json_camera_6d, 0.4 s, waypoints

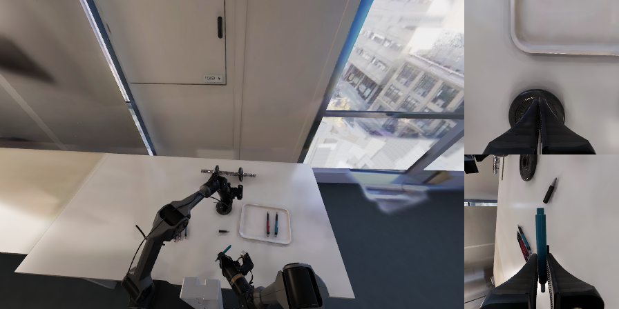R -45 445 784, -48 -18 86, 34 86 37, 9. L -11 264 972, 22 64 74, -11 76 -64, 1. Camera 952, 1 -71 -71
{"right": {"position": [-0.045, 0.445, 0.784], "rotation": [0.810, -0.470, 0.351, 0.339, 0.864, 0.372], "gripper": 0.009}, "left": {"position": [-0.011, 0.264, 0.972], "rotation": [0.970, -0.061, -0.236, -0.107, 0.765, -0.635], "gripper": 0.001}}

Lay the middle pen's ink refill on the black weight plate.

{"right": {"position": [-0.045, 0.445, 0.784], "rotation": [0.808, -0.466, 0.361, 0.336, 0.868, 0.366], "gripper": 0.000}, "left": {"position": [-0.019, 0.261, 0.986], "rotation": [0.957, 0.032, -0.288, -0.204, 0.781, -0.591], "gripper": 0.000}}
